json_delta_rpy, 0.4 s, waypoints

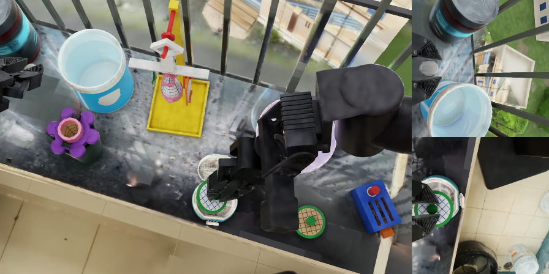R 309 -18 70, -10 47 -88, 29 86 42, 15. L 585 265 143, 53 -30 -79, -55 -83 -5, 25. Camera 174 34 891, 28 -6 -96, -21 -98 0

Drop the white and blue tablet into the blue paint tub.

{"right": {"position": {"x": -3.9, "y": -2.8, "z": -10.3}, "rotation": {"roll": -0.4, "pitch": 0.2, "yaw": 0.0}, "grip": 0.00}, "left": {"position": {"x": 6.4, "y": -45.8, "z": 32.2}, "rotation": {"roll": -1.2, "pitch": -0.1, "yaw": -4.6}, "grip": 0.00}}
